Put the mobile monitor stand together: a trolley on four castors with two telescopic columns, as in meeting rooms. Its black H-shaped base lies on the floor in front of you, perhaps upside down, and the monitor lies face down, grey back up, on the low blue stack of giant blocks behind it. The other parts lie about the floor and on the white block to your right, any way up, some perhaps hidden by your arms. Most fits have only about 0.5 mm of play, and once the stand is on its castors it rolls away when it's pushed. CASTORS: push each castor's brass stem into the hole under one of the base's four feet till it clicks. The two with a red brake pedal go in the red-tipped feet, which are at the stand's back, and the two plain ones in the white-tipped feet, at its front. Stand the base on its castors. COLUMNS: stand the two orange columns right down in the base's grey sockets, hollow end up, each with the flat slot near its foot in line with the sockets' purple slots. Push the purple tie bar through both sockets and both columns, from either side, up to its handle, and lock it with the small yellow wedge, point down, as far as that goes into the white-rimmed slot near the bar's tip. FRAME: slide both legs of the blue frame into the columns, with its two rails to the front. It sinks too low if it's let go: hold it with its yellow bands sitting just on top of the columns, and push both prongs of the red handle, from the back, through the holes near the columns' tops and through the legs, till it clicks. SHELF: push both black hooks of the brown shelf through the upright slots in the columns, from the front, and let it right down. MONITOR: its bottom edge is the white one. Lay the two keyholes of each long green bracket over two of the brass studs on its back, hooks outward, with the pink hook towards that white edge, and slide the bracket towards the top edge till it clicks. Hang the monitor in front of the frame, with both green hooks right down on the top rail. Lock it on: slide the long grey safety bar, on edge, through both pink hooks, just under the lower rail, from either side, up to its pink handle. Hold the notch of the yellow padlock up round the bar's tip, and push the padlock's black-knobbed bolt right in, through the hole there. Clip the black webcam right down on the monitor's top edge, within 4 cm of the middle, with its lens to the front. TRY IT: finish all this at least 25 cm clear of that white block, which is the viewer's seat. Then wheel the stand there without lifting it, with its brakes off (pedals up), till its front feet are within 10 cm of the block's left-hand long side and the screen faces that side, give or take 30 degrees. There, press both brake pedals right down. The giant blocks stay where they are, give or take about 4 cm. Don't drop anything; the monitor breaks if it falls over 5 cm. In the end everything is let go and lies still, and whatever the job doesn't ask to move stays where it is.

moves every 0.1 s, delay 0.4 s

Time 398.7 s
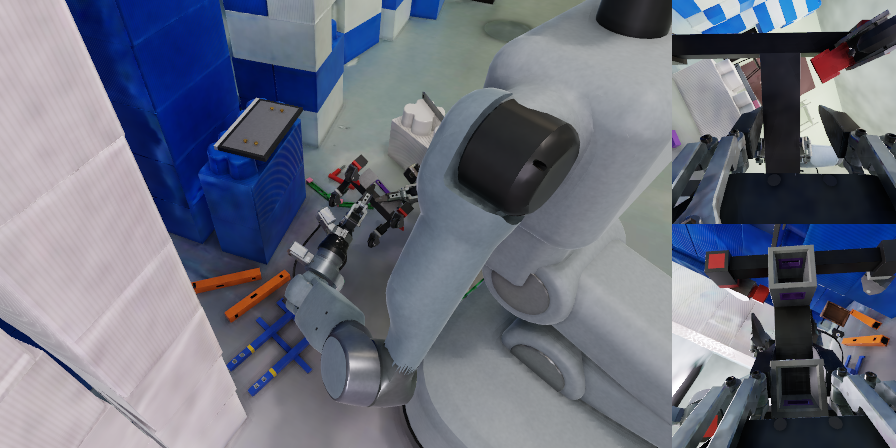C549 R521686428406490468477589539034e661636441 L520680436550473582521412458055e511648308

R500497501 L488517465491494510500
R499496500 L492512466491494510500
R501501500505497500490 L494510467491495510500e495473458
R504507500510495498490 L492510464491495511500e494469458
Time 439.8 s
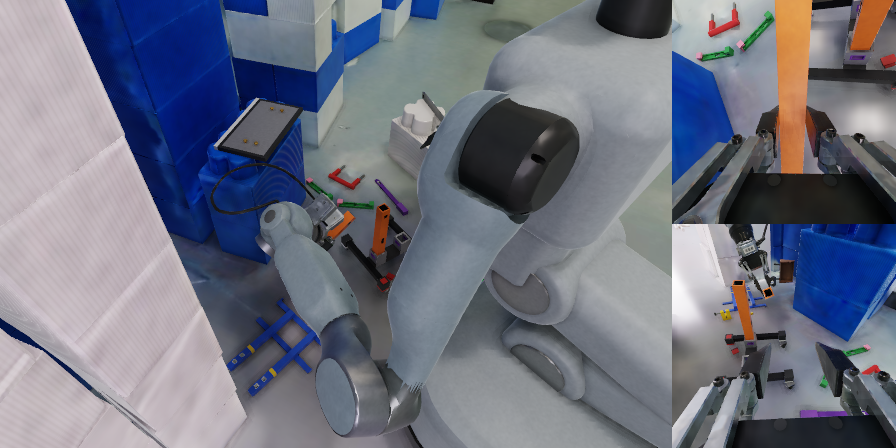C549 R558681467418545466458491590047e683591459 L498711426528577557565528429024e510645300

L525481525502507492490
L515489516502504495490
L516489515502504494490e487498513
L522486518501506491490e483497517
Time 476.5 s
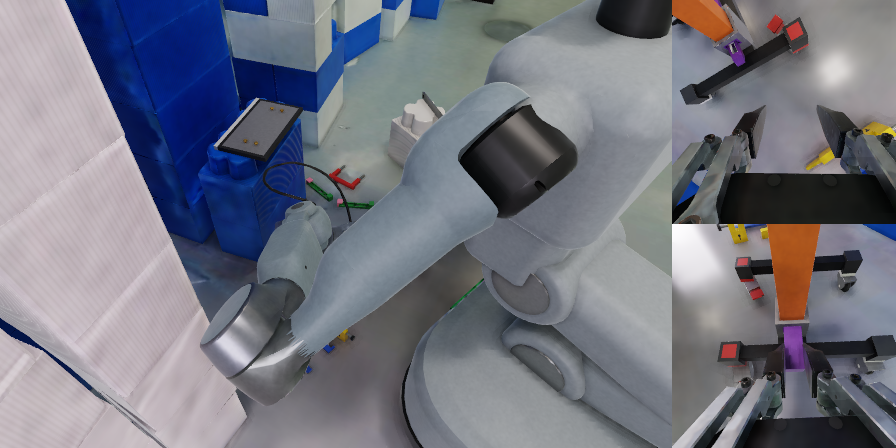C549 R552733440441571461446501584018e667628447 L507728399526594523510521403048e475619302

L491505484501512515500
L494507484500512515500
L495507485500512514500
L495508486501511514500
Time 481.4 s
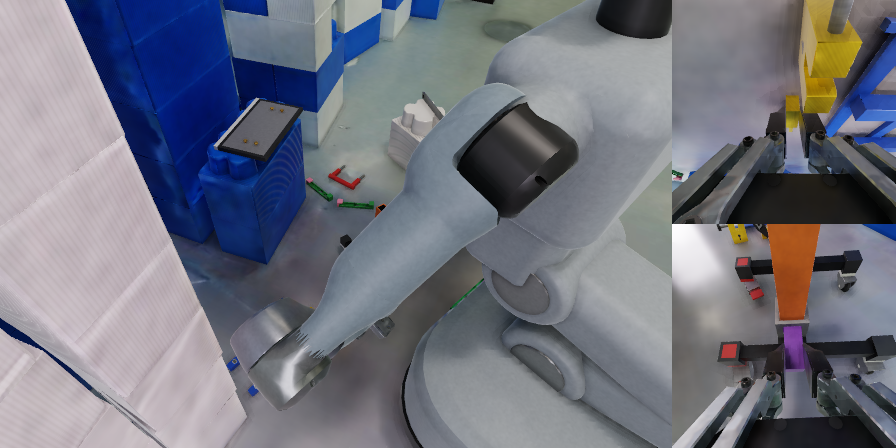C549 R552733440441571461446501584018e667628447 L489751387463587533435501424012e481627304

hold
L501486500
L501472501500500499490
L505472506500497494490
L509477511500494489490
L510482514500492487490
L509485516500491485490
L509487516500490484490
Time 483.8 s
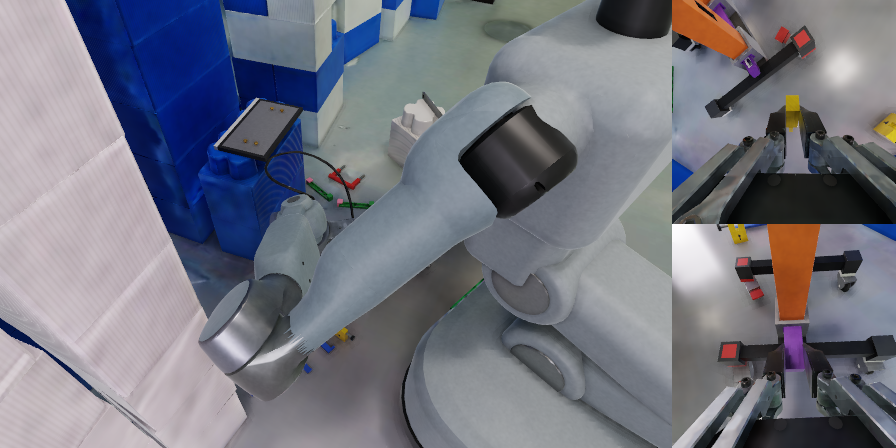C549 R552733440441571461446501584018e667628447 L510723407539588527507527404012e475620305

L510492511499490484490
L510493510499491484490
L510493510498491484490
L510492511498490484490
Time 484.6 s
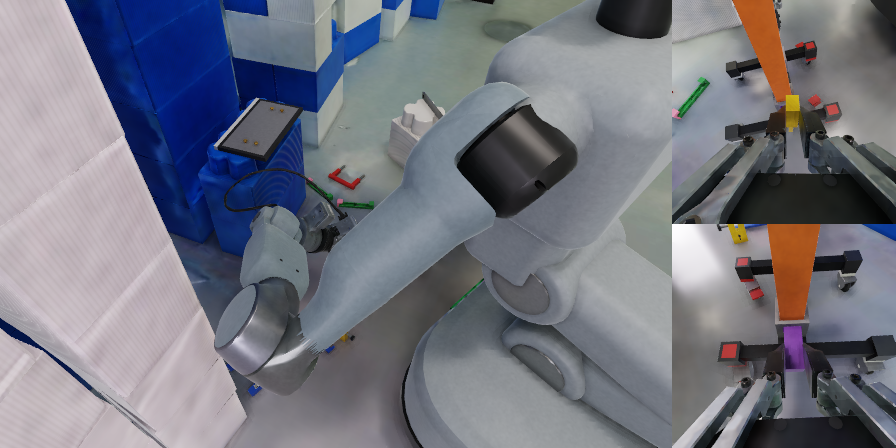C549 R552733440441571461446501584018e667628447 L519713417566563540544511411012e479626307

L503505501499498496490
L502508501
L503510500
L504509499
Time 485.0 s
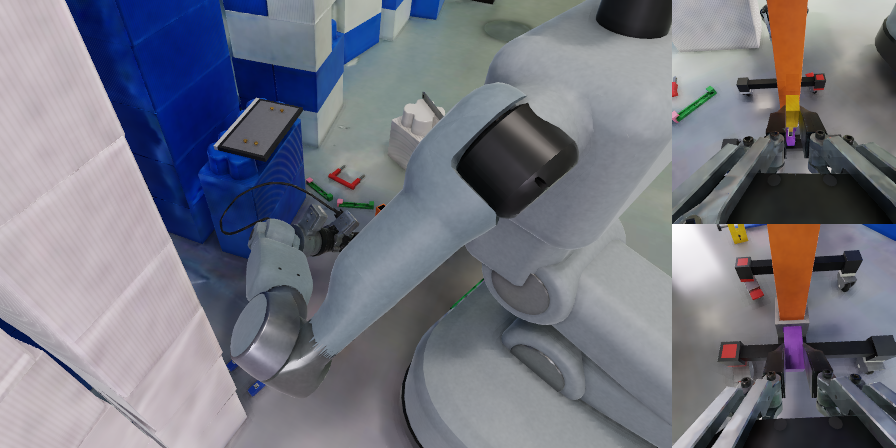C549 R552733440441571461446501584018e667628447 L522711421571552547554502416012e482630308

L504509499499499499490
L503508499
L503505499
L503503499
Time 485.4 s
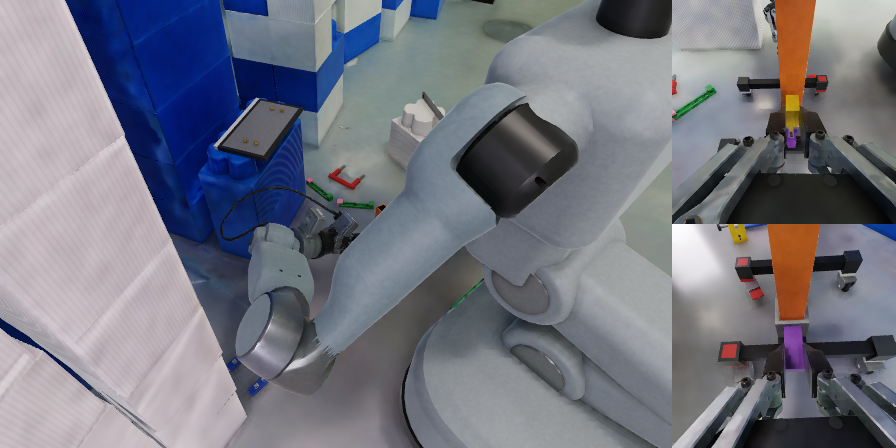C549 R552733440441571461446501584018e667628447 L522713421571551548555501416012e483631309

L503502499
L503502499
L503502499
L504502499
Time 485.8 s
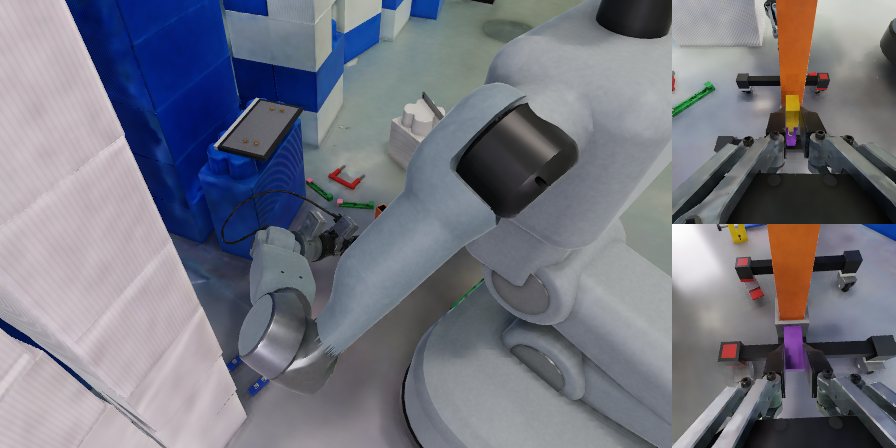C549 R552733440441571461446501584018e667628447 L522715421571551548556500417012e484632309

L503501499
hold
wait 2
L502502500500501499490
L503503501
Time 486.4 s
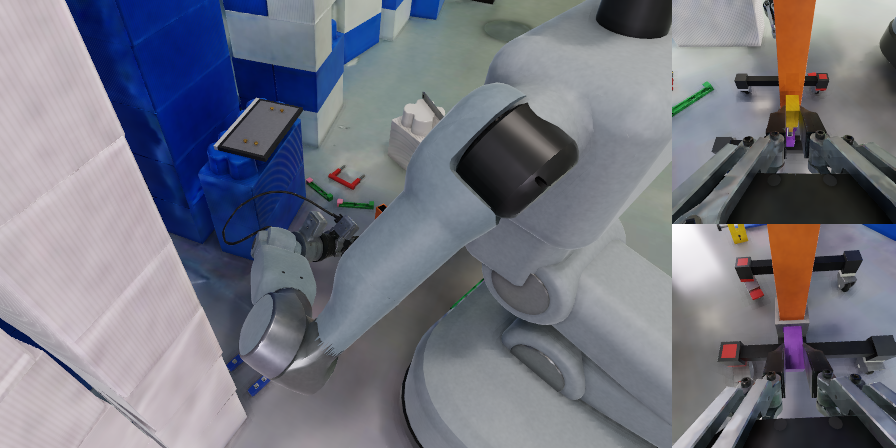C549 R552733440441571461446501584018e667628447 L523715421571551548556500417012e484632310

L501504502
L500504502
L499504501
L499504501
L499505501
L500505500
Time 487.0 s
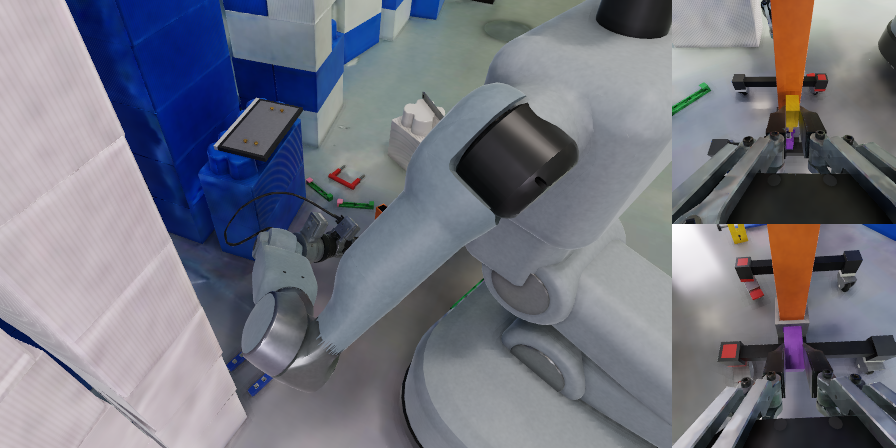C549 R552733440441571461446501584018e667628447 L524716422572550547555500416012e485633311

L500504500
L499503501
L500502501
L499502501
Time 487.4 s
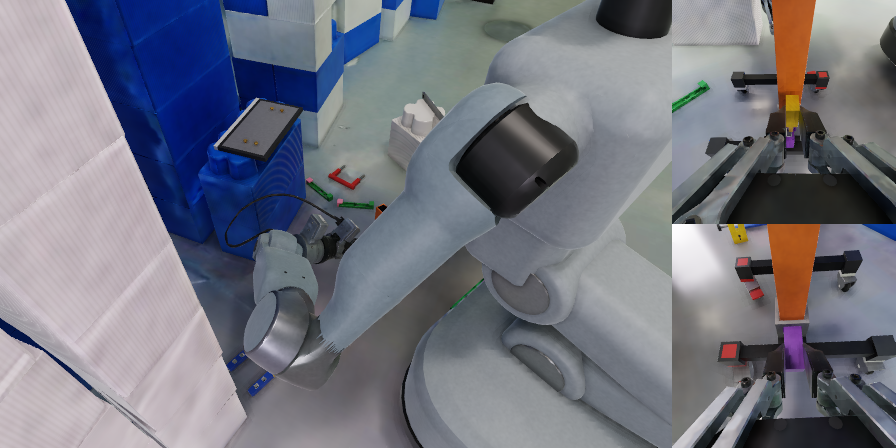C549 R552733440441571461446501584018e667628447 L524718422572550547555500416012e485634312

L499502500
L500503500
L500505500
L500507501
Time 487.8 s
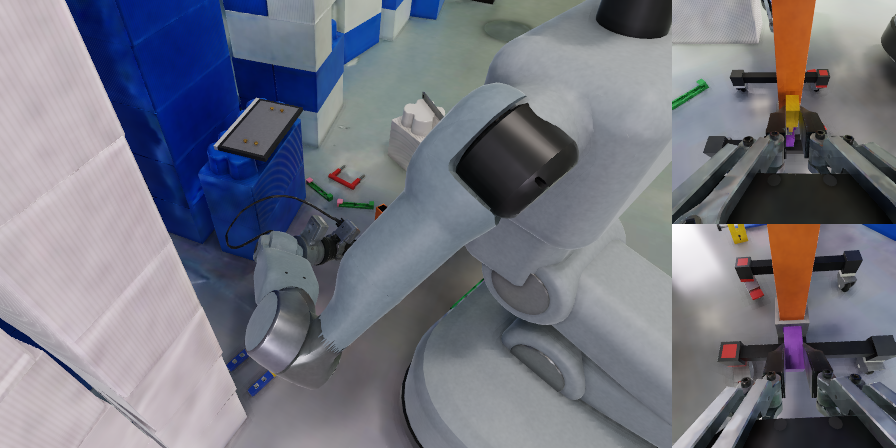C549 R552733440441571461446501584018e667628447 L524719422572550547555500416012e485634312

L500506500
L500505499
L500506499
L500507499
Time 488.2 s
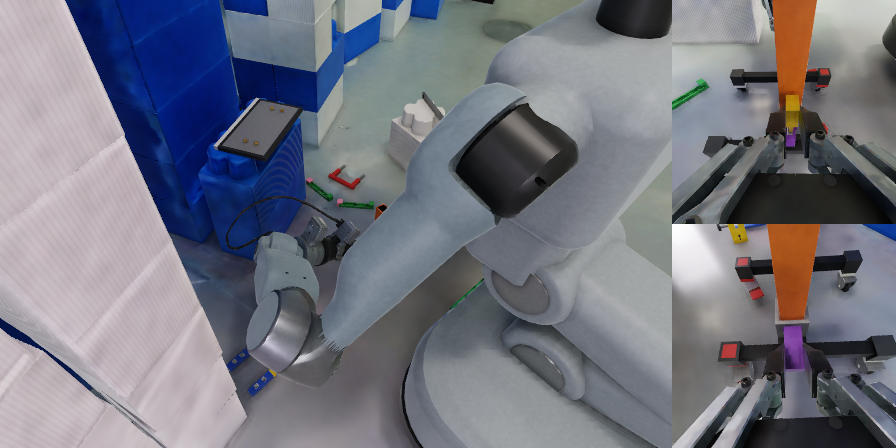C549 R552733440441571461446501584018e667628447 L524720422572550547555500416012e486635313

L500506500
L500505500
L500504500
L500503499
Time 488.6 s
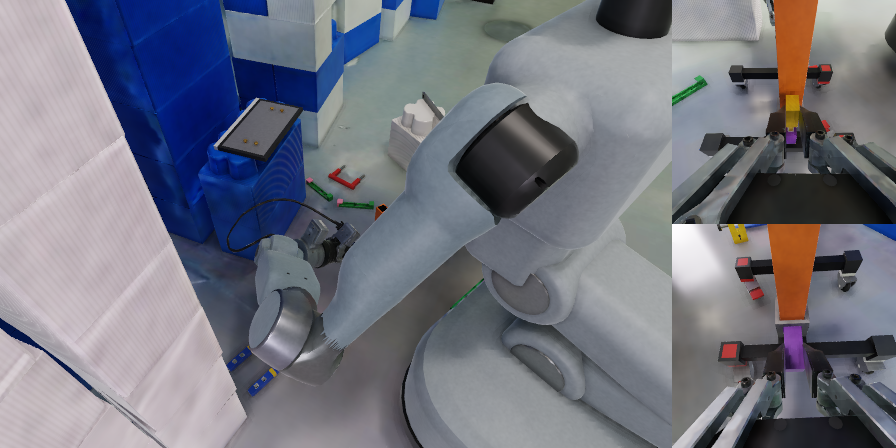C549 R552733440441571461446501584018e667628447 L524722422572550548555500417012e486636314

L500504499
L500503499
L500503499
L501502499
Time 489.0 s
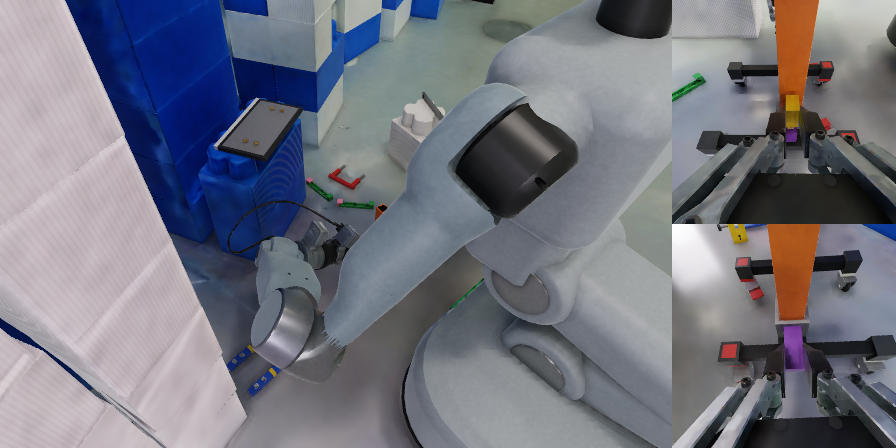C549 R552733440441571461446501584018e667628447 L524724422572550548555500417012e487636315

L501502499
L500502499
L500502499
L501502499
L501502499
L500502499
L500502499
L501502499
L501502499
L500502499
L500502499
L501502499
L501502499
L500502499
L500502499
L501502499
L501502499
L500502499
L500502499
L501502499
L501502499
L500502499
L500502499500500500515
L501502499500500500515
L501502499499500500513
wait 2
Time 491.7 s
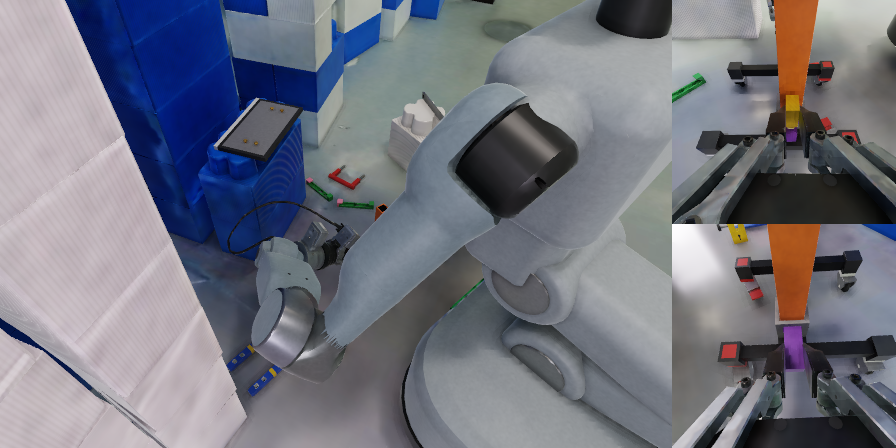C549 R552733440441571461446501584018e667628447 L524724422572550548555500416013e487636315

hold
hold
L489493494
L479485487
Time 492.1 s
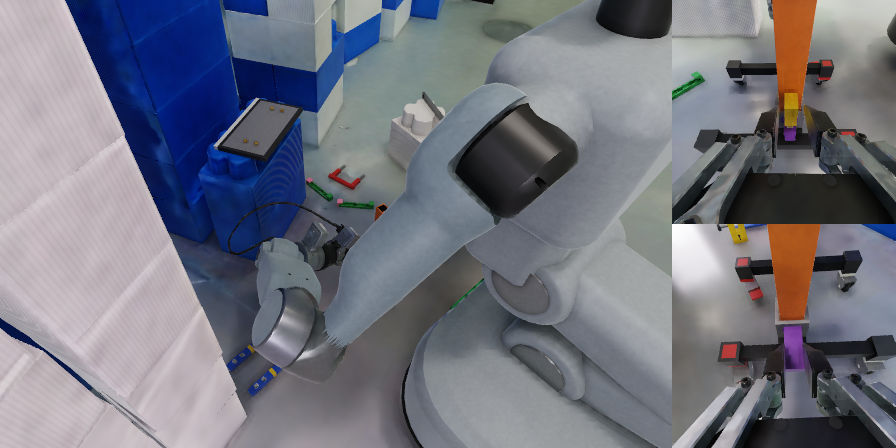C549 R552733440441571461446501584018e667628447 L524725422572550547555499417025e486636314

L476483489500494501500
L484484494500489501500
L494487494499486500500
L494488495498483500500
L489488492498482500500
L485488488498482501500
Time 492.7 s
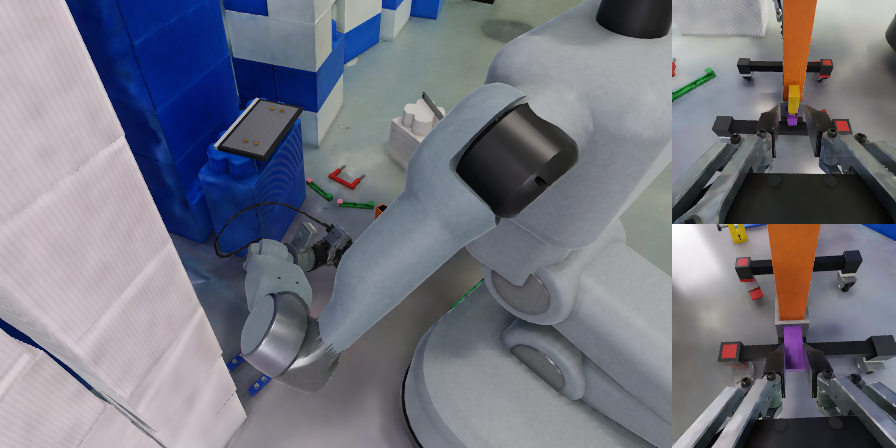C549 R552733440441571461446501584018e667628447 L517719419568551552561499421025e485631307

R492501500500505499490 L478489483498482501500
R484501501500509499490 L477488480498482500500
R478501501501512500490 L485494486498490500500
R478501501500514500490 L498498494
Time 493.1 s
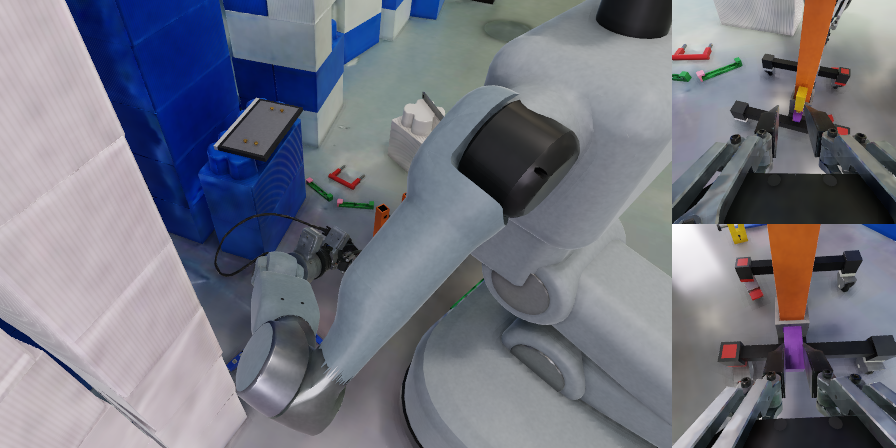C549 R552733440441571461446501584018e667628446 L511715416551554567580498440025e486625293

R479501500500513500490
R482501499500511500490
R485501498500509499490
R493501498499504499490
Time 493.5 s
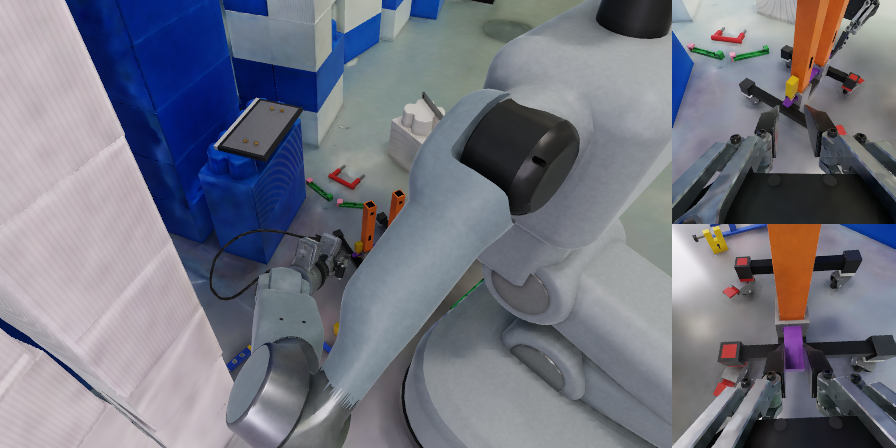C549 R543733441436571472460501592018e666631443 L505712411541555573588497453025e486618284

R495502498499503500490
R494502500500504500490
R492501500500505500490
R494501500500505499490
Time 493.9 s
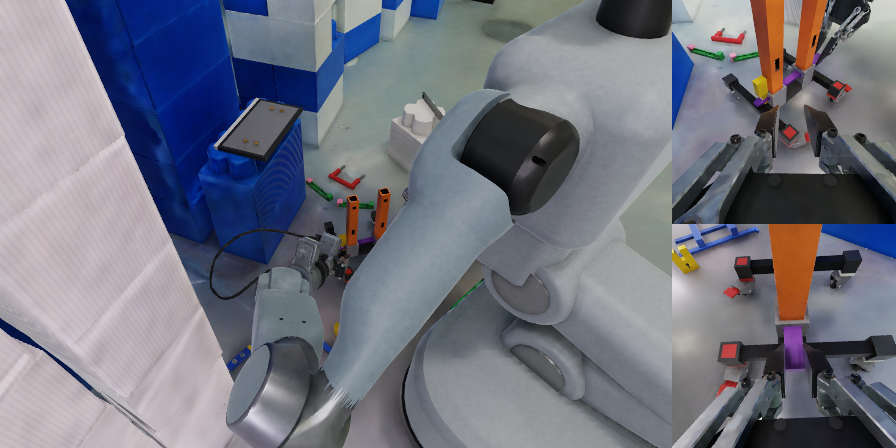C549 R537733441433571479471501596018e665635439 L505712411541555573588497453025e486618284

R494502500500504499490
R494502500500504500490
R496502500500504500490
hold
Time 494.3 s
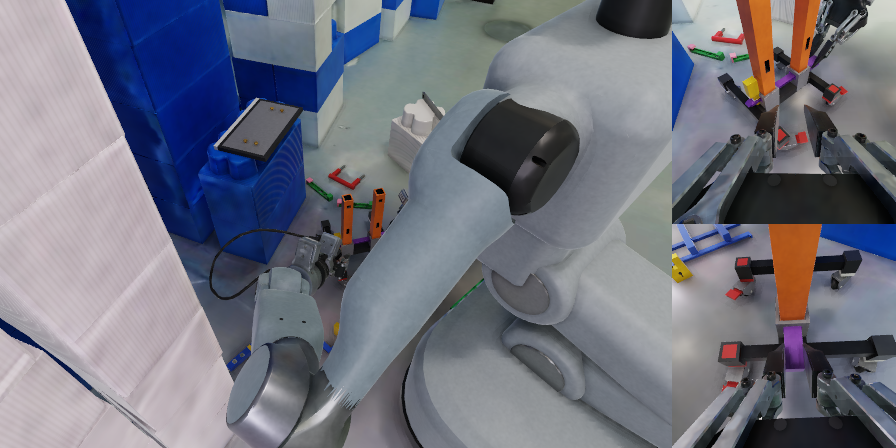C549 R534733441432571483477501597018e664637437 L505712411541555573588497453025e487618284

hold
R502502500
R502502500
R501502500
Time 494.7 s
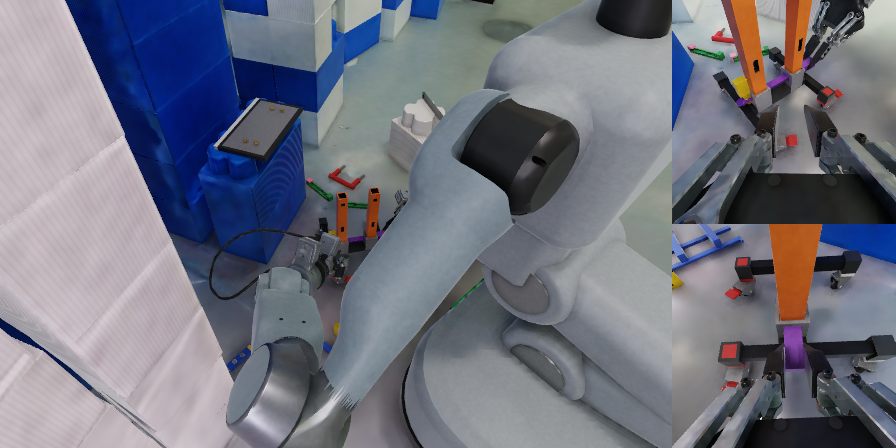C549 R532733441431571486481501598018e663638435 L505712411541555573588497453025e486618284

hold
R502501500
R502501500
R502501500
R502501500
R502501500
R501501501
R501501501
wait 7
R501501500500500500519 L501494490502495506500
R501501500500500500519 L502487479505491513500
R511490503500500500516 L508491473501495515500
R518477504500499501505 L506497476496498514500
R512480503 L502497489497499508500
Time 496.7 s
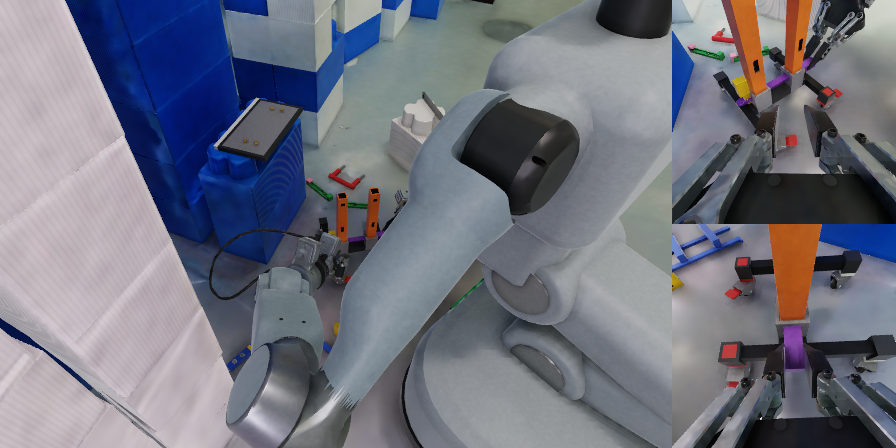C549 R532733441431571486482501598019e664637435 L503712411535556575590501457025e486615282

R512484507 L502502492496501508500
R519485512 L497508491493502512500
R519489515 L500506492494502509500
R517492514 L501505495495502508500
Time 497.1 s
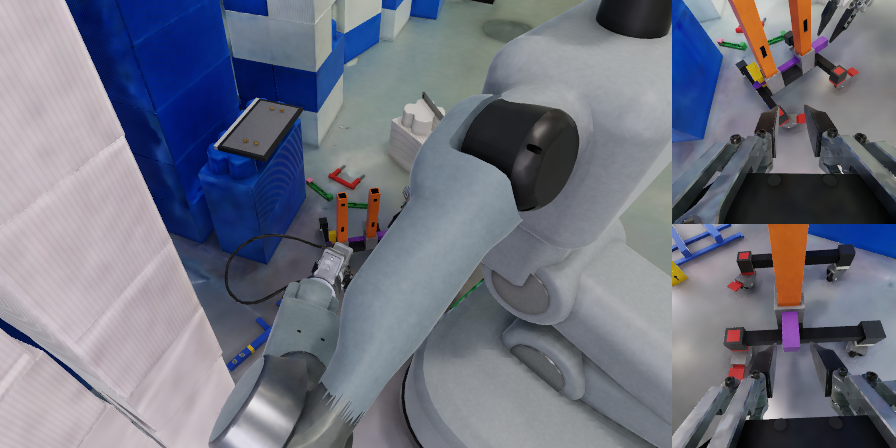C549 R539729443432572486481501598035e669633436 L504710402519562576591518462025e486606275

R519494517 L498507494494503510500
R525497525 L499507495493503510500
R515498516 L501504499496502505500
R504498505e503500496 L500506499495503507518
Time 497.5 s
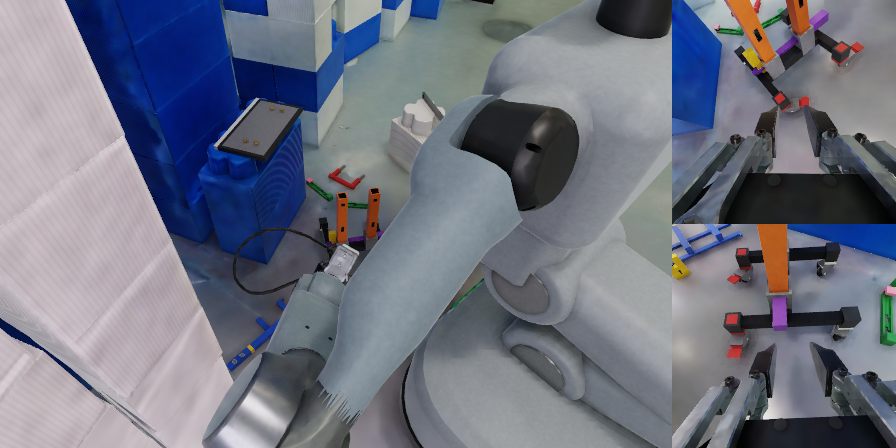C549 R547726447432572486481502598035e675627439 L501713398510571569586528458025e485604274

R496497498e500504495 L495512493491504513518
R495497498 L494513493489503514513
R495496499 L493514492488503513500
R495496499 L487515491487503512500
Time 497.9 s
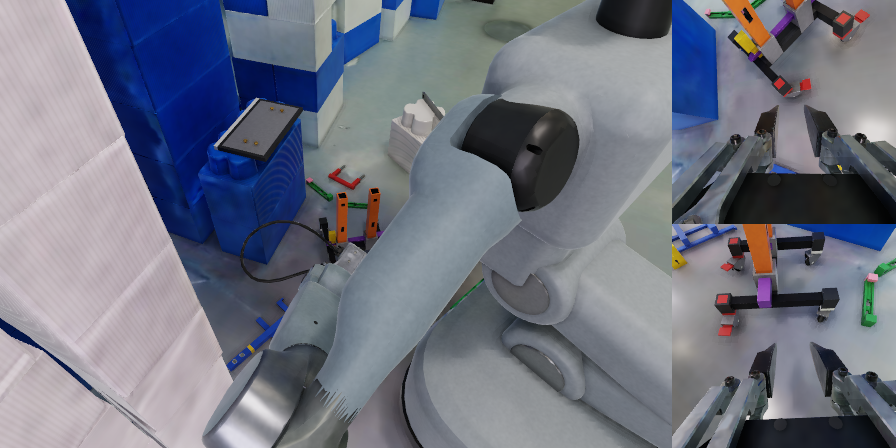C549 R554726454432572486481501598035e678623440 L499717395503578562580535452030e485606276

R495496499 L482516489486502511500
R495496499 L475515488486500508500
R495496499 L473515487486500505500e506518510
R496497499 L474511490489500505500e519524502
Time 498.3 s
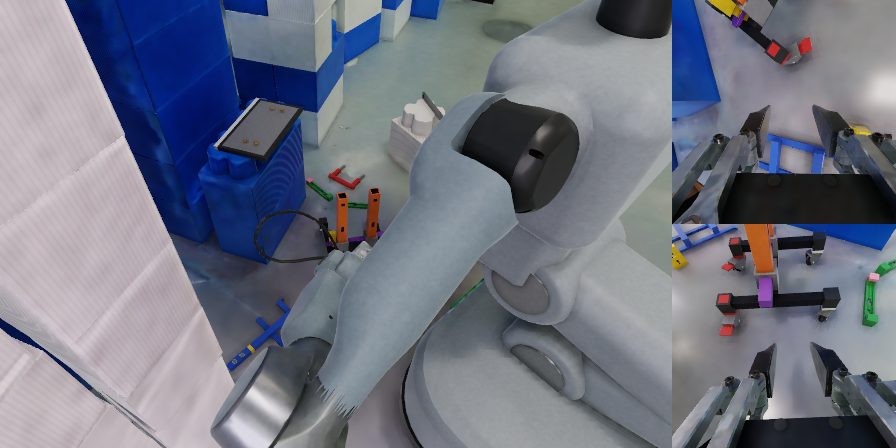C549 R554726454432572486481501598035e678623439 L494723390488588547570541441043e485611279

R498498499 L474510489490497502500
L472512485488497500500
L465510488488497501500
L465510489488498500500
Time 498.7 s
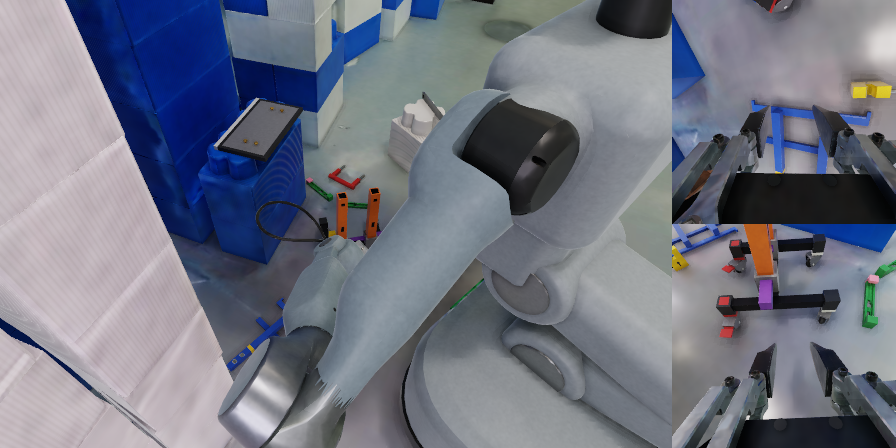C549 R553726454431571486481501598035e678623439 L484728385479593529565536433043e486617284

L465510488488498498500
L467509489488498498500
L478506494492499499500e502512513
L483505496494500499500e507514510
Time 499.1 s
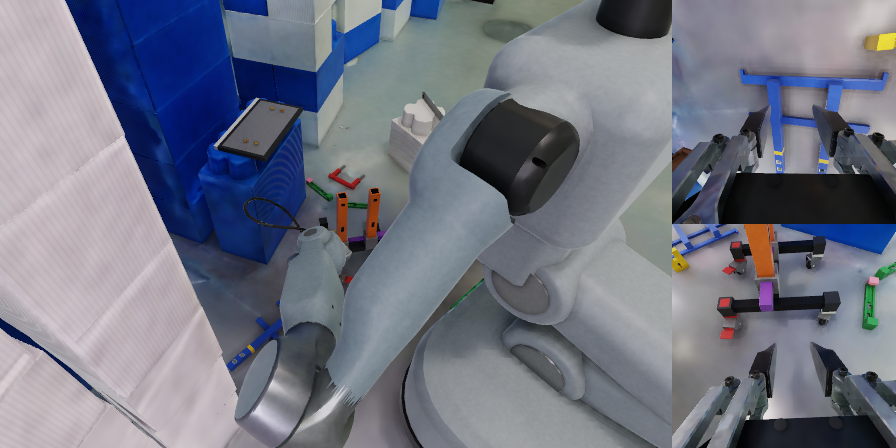C549 R553725454431571486481501598035e678624439 L473733379479597511568523430043e487622288

L486507494494499498500
L483505494495499499500
L487504496496499499500
L491504496496500499500e503508508
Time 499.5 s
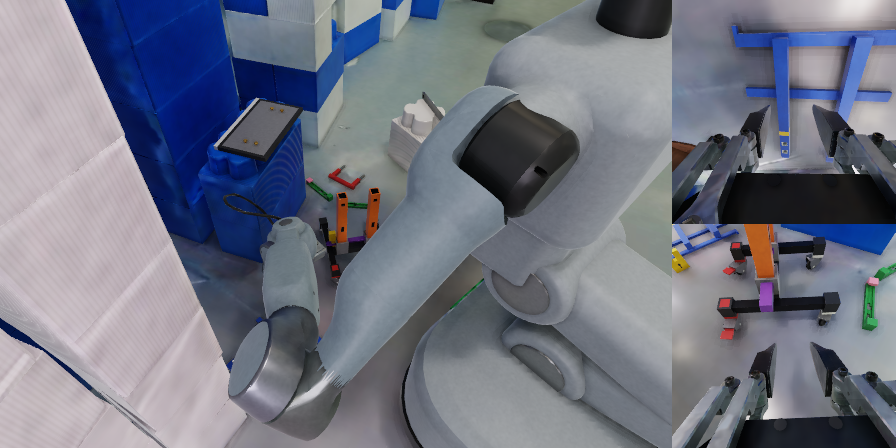C549 R553725454431571486481501598035e678624439 L463736375481598498569511428043e484625295

L493503498497500499500e505509507
L495503499498499498500
L494503498497500499500
L493502499497500499500
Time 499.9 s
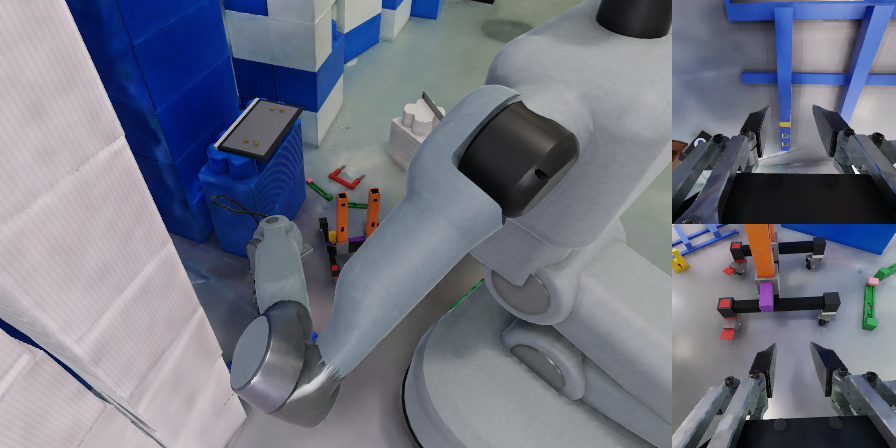C549 R553725453431571486481501598035e678624439 L457737372482598491570506428043e484627298

L494503499
L497502499
Le503504502
Le504504502
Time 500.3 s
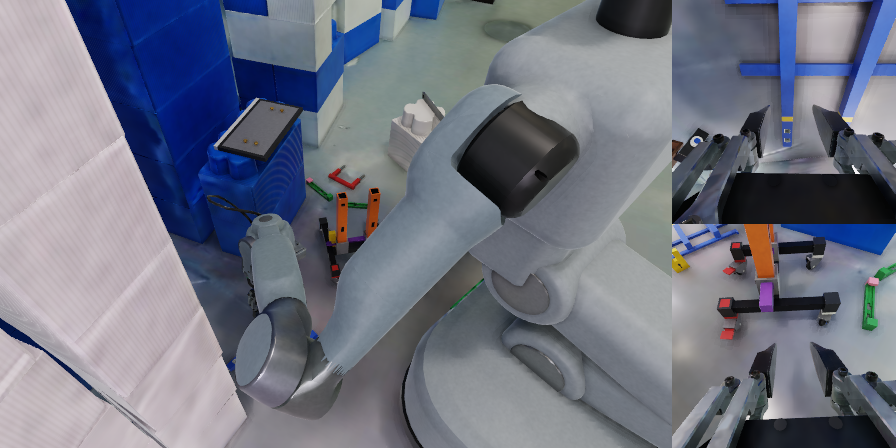C549 R553725453431571486481501598035e678624439 L454738371484598487570502429043e485629300

L502501501
hold
hold
hold
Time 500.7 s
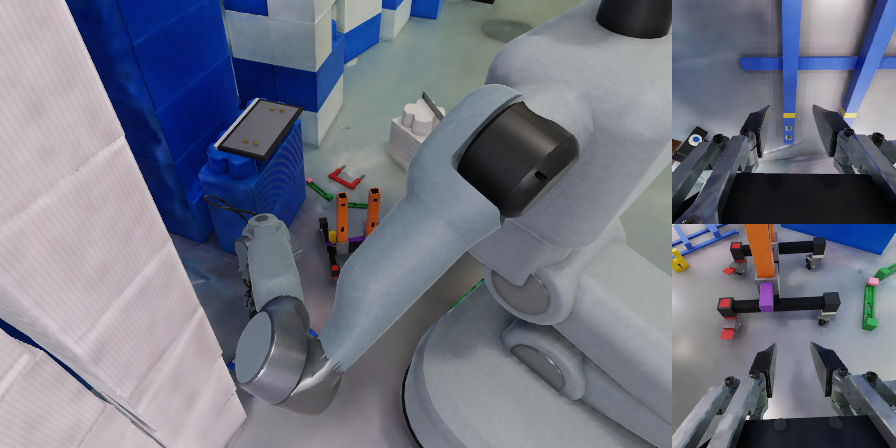C549 R553725453431571486481501598035e678624439 L453738371484598486570502429043e485629301

hold
hold
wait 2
L499509500
L499516501
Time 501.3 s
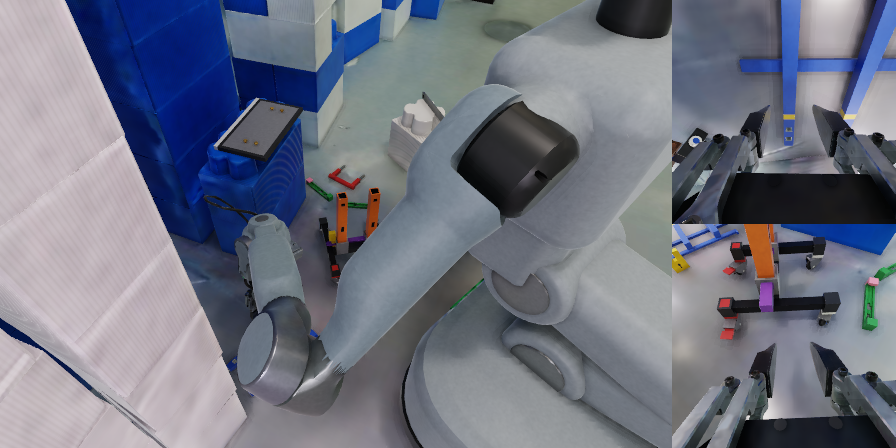C549 R553725453431571486481501598035e678624439 L453738371484598486570501429043e486630302

L499514500
L498511499
L497510499
L499510499
L499506499e506507504
L499506499e506507504
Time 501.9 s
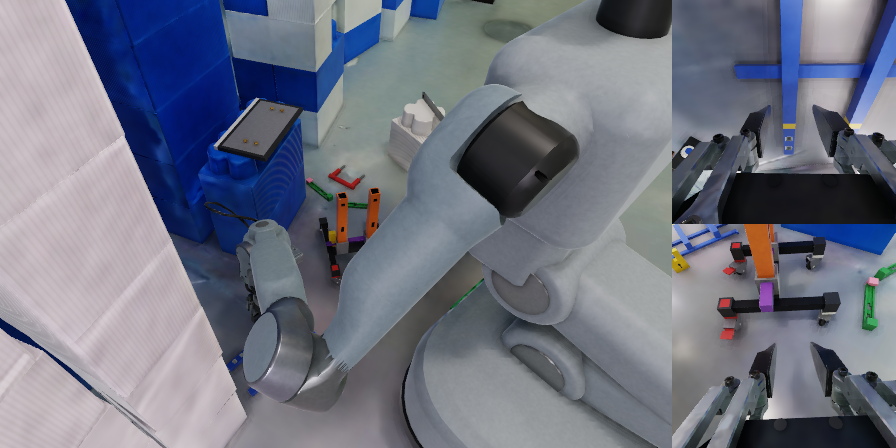C549 R553725453431571486481501598035e678624439 L453744371485598487570501429043e487632303

L500507499
L499507499
L498507499
L498505499
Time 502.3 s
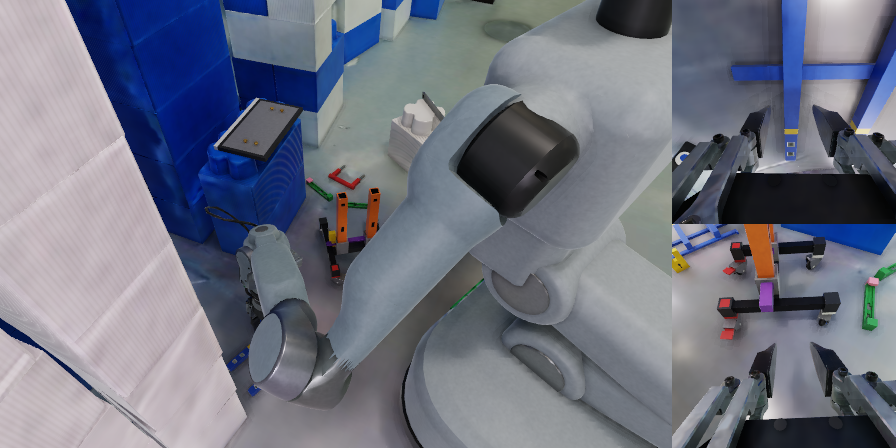C549 R553725453431571486481501598035e678624439 L453747371484598486570501429043e488634304

L499501500499500500460
L499500501499500500460
L499500502500500500468
L500500500500500500484
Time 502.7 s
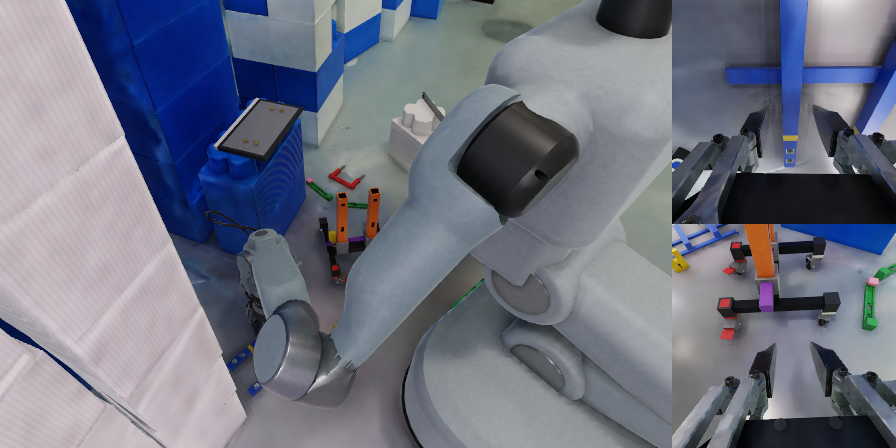C549 R553725453431571486481501598035e678624439 L452749370485598486570501429043e489635305

L500500500500500500484
L500500500500500500484
hold
hold
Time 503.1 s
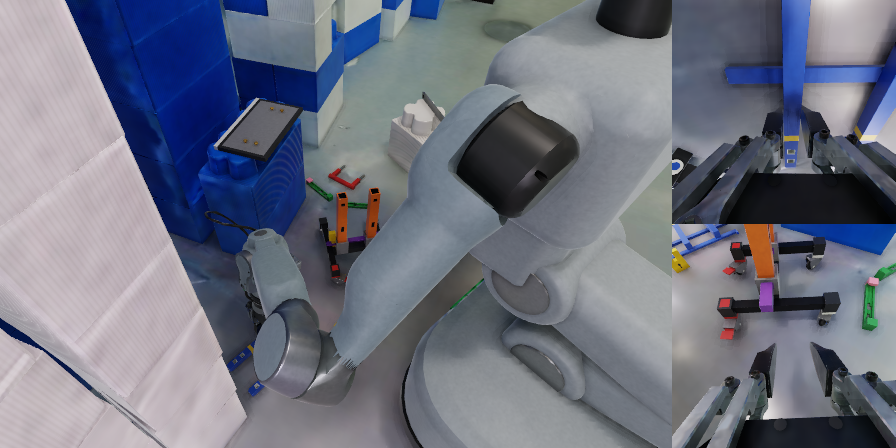C549 R553725453431571486481501598035e678623440 L452749370485598486570500429016e489635305

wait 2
R487481498499494503540 L501484501
R474461496498488507540 L502469503502500500490
R465449500499486510540 L504458512507497499490
R466450500499486510530 L510454517511495498490
R467451499499486509518 L514452524514494497490
R467451499498486509508 L517452526516493496490
R466451498498485510500 L517452528517492496490
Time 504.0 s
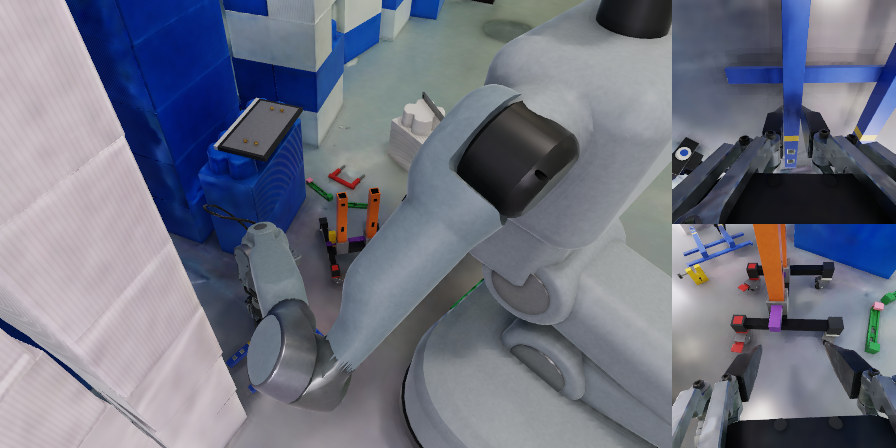C549 R545713451429565474467501595076e675623444 L454740371487598488572501431016e488631301

R466452499499486509500e469513513 L516453526516492497490e518499478
R479471501499492505500e480510506 L514460523514493497490e521504483
R491490503 L515466521513493496490
R500501502 L511472518512494497490
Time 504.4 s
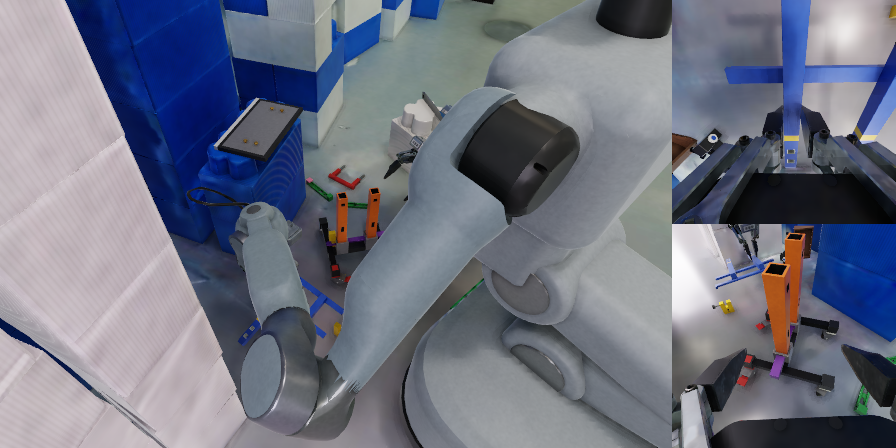C549 R533694449428555457448498585094e668625450 L461722381494599508579510440016e490627291

L511472518512494498490
L513471519512494497490
L512474517511495498490e528515497
L510474517511494498490e533519500
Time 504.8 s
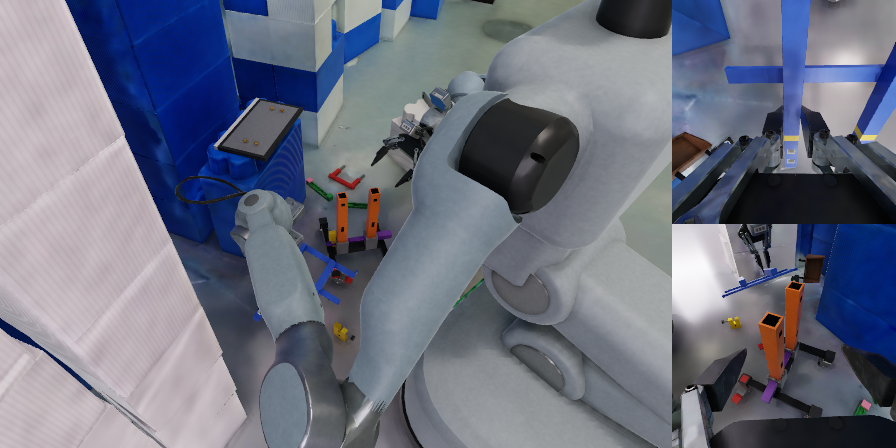C549 R528687450429551452442497581094e662627452 L467708390497596526585516450016e497628285

L514472519512493496490
L510475516511494497490
L510476516511494498490
L513473519512494497490e539518507
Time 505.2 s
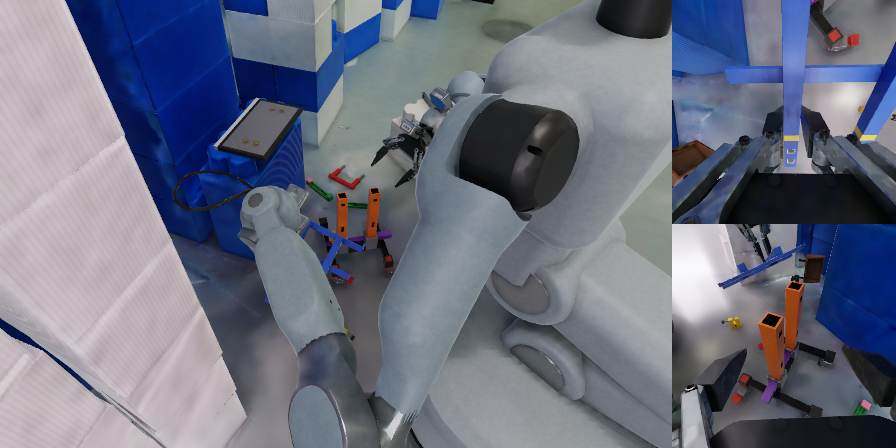C549 R528686450429551451442497581094e662627452 L473698397499591541590519460016e506632283

L512476516511495497490e537519510
L511476517511494497490
L512474518512493497490
L511477516511494498490
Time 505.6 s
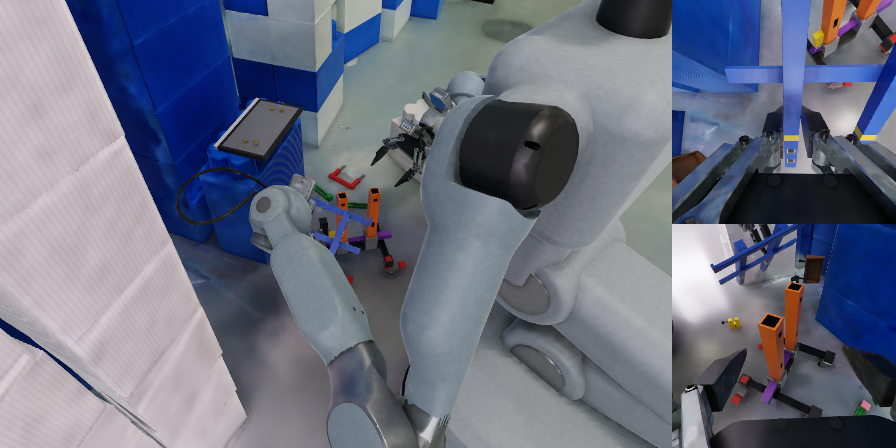C549 R528686450429551451442497581094e662627452 L479688404499584555594520471016e518638283

L511478515511494498490e540512515
L513474519513494497490e544512518
L511478516510495497490
L510479515510494497490
